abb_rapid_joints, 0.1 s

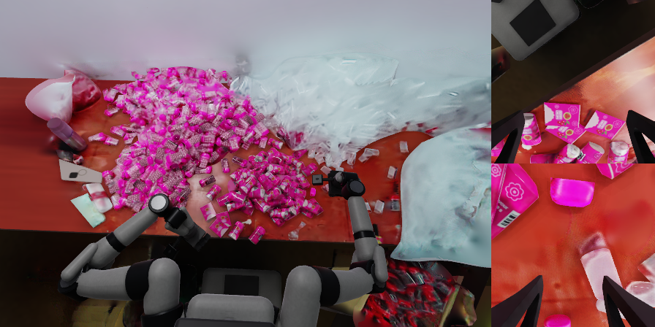R joints -18 52 -11 -91 -33 6 -85, 488 -390 59, 2 4 -100, 100 -6 1, 53. L joints -12 73 -19 -142 -31 -81 -86, 252 174 130, -2 -2 -100, 57 82 -3, 89. Camera 68 -37 1138, 44 2 -90, 4 -100 -1
T_ROB_R: MoveAbsJ [-18.3,52.1,-11.3,-90.7,-32.6,6.1,-84.6], vmax, fine, tool0;
T_ROB_R: g_MoveTo 52.6;
T_ROB_L: MoveAbsJ [-11.8,72.7,-19.0,-141.6,-31.1,-80.9,-85.9], vmax, fine, tool0;
T_ROB_L: g_MoveTo 89.1;

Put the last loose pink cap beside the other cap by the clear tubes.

T_ROB_R: MoveAbsJ [-16.8,48.8,-11.0,-97.4,-28.9,12.6,-87.5], vmax, fine, tool0;
T_ROB_R: g_MoveTo 52.9;
